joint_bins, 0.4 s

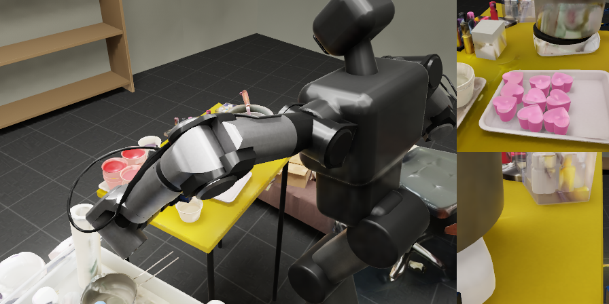R joints 9 -49 43 -130 56 43 -7, 364 -161 25, 94 19 -30, 20 -98 0, 88. L joints -8 105 -57 -81 24 -82 50, 290 372 163, 46 -86 -24, -88 -47 0, 99. Camera -439 876 843, 59 -58 -56, -70 -72 0

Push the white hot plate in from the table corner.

126 129 129 128 126 129 126 227 128 128 128 128 128 128 128 250
